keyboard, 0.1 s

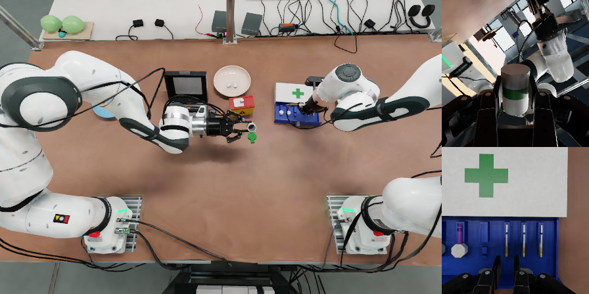R 390 879 475, 2 99 15, 99 -1 -11, 20. L 93 756 348, 100 0 0, 0 -58 82, 34. Camera 940, -3 95 32, 100 3 0

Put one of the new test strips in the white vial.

R> f5 L> x33
